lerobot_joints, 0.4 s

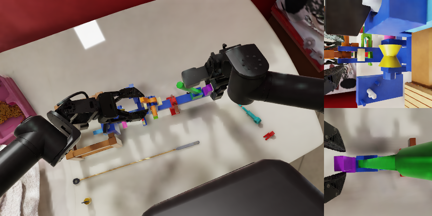R joints -36 -47 66 -109 26 57 72, 375 -232 100, -1 1 -100, 100 -3 -1, 40. L joints -56 49 -93 -89 -138 7 36, 385 11 172, -2 -86 -51, 100 -3 0, 47. Camera 168 29 942, 23 -8 -97, -33 -94 0
{"right_j1.pos": -36.3, "right_j2.pos": -46.8, "right_j3.pos": 66.0, "right_j4.pos": -109.2, "right_j5.pos": 26.4, "right_j6.pos": 57.1, "right_j7.pos": 72.2, "right_grip.pos": 42, "left_j1.pos": -56.2, "left_j2.pos": 49.0, "left_j3.pos": -92.8, "left_j4.pos": -88.6, "left_j5.pos": -138.4, "left_j6.pos": 7.1, "left_j7.pos": 36.0, "left_grip.pos": 49}

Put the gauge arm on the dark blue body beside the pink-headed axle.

{"right_j1.pos": -39.7, "right_j2.pos": -49.0, "right_j3.pos": 66.7, "right_j4.pos": -114.5, "right_j5.pos": 28.0, "right_j6.pos": 60.6, "right_j7.pos": 77.5, "right_grip.pos": 43, "left_j1.pos": -57.5, "left_j2.pos": 52.4, "left_j3.pos": -92.7, "left_j4.pos": -90.9, "left_j5.pos": -137.6, "left_j6.pos": 7.3, "left_j7.pos": 37.3, "left_grip.pos": 51}
